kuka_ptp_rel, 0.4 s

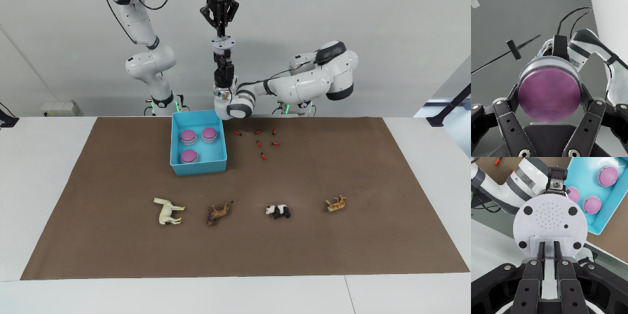R joints 33 -12 16 -80 5 69 23, 251 -50 514, -2 2 -100, 49 -87 -2, 12. L joints 7 57 -72 -126 -109 57 -144, 264 -45 478, 1 1 100, -92 -39 2, 80. Camera 1052 -27 891, -58 3 -81, 2 100 2

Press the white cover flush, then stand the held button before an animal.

R: PTP_REL {A1 -0.04, A2 -1.74, A3 -0.14, A4 -4.27, A5 0.37, A6 2.51, A7 -0.35}
R: GRIP(12.3)
L: GRIP(39.5)
